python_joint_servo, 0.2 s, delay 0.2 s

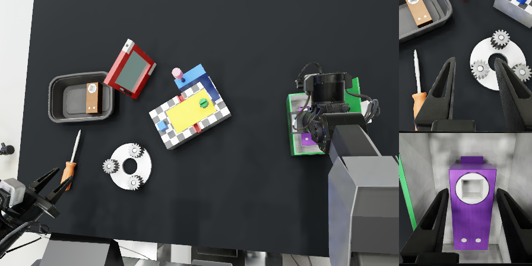R joints 2 101 -77 25 0 -2, 414 -317 37, 26 2 -97, 7 -100 0, 46. L joints 1 45 -18 -16 -22 14, 258 273 176, 74 -35 -57, -42 -91 0, 37. Camera 299 -196 730, 11 22 -97, 2 -97 -22
right.servo_j([0.027, 1.760, -1.344, 0.432, -0.002, -0.042])
right.gripper.move(0.046)
left.servo_j([0.016, 0.783, -0.316, -0.285, -0.384, 0.246])
left.gripper.move(0.037)

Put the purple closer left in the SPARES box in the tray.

right.servo_j([0.027, 1.760, -1.344, 0.432, 0.001, -0.042])
right.gripper.move(0.000)
left.gripper.move(0.062)
